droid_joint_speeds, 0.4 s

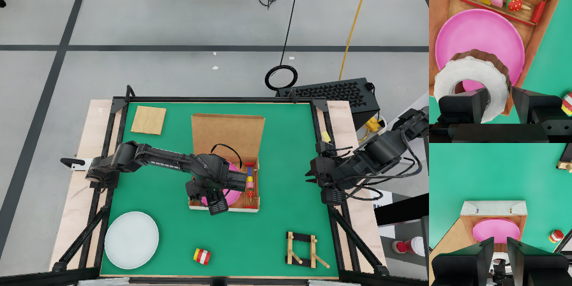R joints 34 51 62 -76 17 33, -60 -285 231, 3 51 -86, -100 5 0, 15. L joints -10 131 124 -83 0 154, -78 23 124, -1 0 -100, -96 -27 1, 34. Camera -284 9 1012, 40 1 -91, 1 -100 -1

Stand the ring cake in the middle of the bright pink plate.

[0.00, 0.00, 0.00, 0.00, 0.00, 0.00, 0.80, 0.03, 0.08, 0.14, -0.06, 0.00, 0.11, 0.63]
